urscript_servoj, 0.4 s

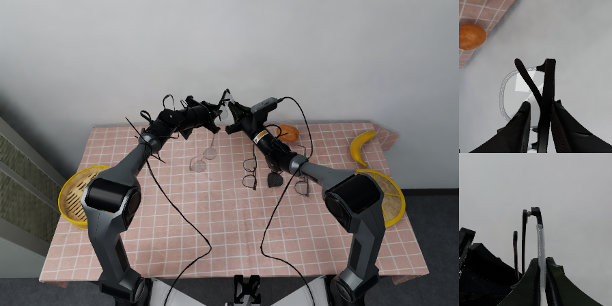R joints 31 110 -69 -6 -44 9, 484 7 289, 82 57 9, 57 -81 -8, 4. L joints -15 108 -87 -60 25 -94, 503 62 246, 66 -57 -48, 74 62 27, 18. Camera -121 19 923, 56 0 -83, -1 -100 -1
servoj([0.5425, 1.9180, -1.1983, -0.0983, -0.7594, 0.1562]) # right
rq_move(245) # right
servoj([-0.2640, 1.8812, -1.5207, -1.0514, 0.4400, -1.6356]) # left
rq_move(210) # left

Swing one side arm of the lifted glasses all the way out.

servoj([0.5201, 1.9190, -1.1801, -0.1579, -0.8181, 0.5257]) # right
rq_move(255) # right
servoj([-0.1607, 1.7783, -1.3583, -1.3782, 0.6408, -1.2638]) # left
